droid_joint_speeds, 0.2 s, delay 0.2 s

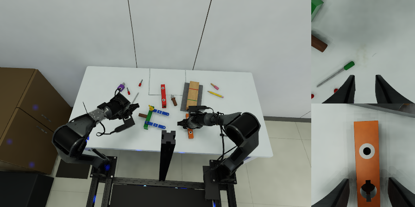R joints 39 97 -37 -28 22 61, 246 -156 23, 25 2 -97, 6 -100 0, 48. L joints -31 80 -50 16 59 111, 241 213 141, 22 13 -97, -48 88 1, 25. Camera -179 21 1016, 49 3 -87, 4 -100 -1

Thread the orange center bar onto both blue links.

[0.01, 0.00, 0.00, 0.00, 0.01, 0.00, 0.62, 0.00, 0.00, 0.00, 0.00, 0.00, 0.00, 0.74]
